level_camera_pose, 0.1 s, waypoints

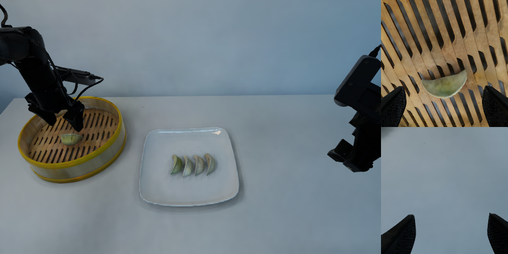R 274 328 298, -2 85 53, 66 -39 65, 69. L -332 427 461, -1 100 5, 96 2 -29, 74. Camera 513, -1 70 72, 100 2 0
R568582325498585553566461565069 L417607365499600505596502471074

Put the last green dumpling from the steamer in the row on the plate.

R568582325498585553566462565070
